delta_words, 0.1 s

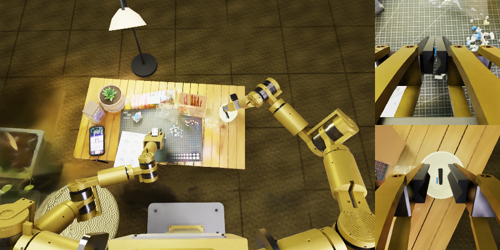R 193 1253 543, -12 94 32, 94 0 34, 25. L -172 1337 445, 2 82 57, 100 0 -3, 3. Camera 1379, -1 94 34, 100 2 0

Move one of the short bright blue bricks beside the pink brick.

R right 0 open 1 L right 80 down 3 near 59 cw 18 close 3
